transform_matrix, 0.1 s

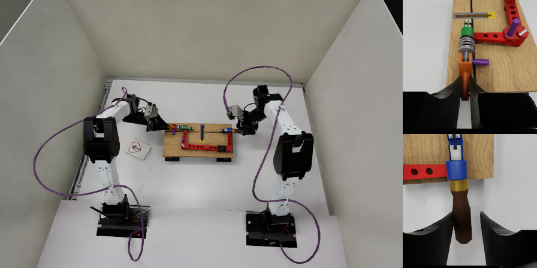R 398 -195 92, 2 50 -86, 100 -4 1, 40. L 397 164 97, 0 -97 -25, -100 0 -1, 10. Camera -108 -23 984, 47 2 -88, 5 -100 0
right matrix: 0.029 0.999 0.024 0.398 0.863 -0.037 0.504 -0.195 0.505 0.006 -0.863 0.092; gripper: 0.040
left matrix: -0.004 -1.000 0.004 0.397 -0.249 -0.002 -0.969 0.164 0.969 -0.005 -0.249 0.097; gripper: 0.010

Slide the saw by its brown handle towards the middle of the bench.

right matrix: 0.011 1.000 0.004 0.392 0.850 -0.012 0.527 -0.189 0.527 -0.002 -0.850 0.086
left matrix: -0.007 -1.000 0.004 0.397 -0.249 -0.002 -0.969 0.164 0.968 -0.008 -0.249 0.097; gripper: 0.000
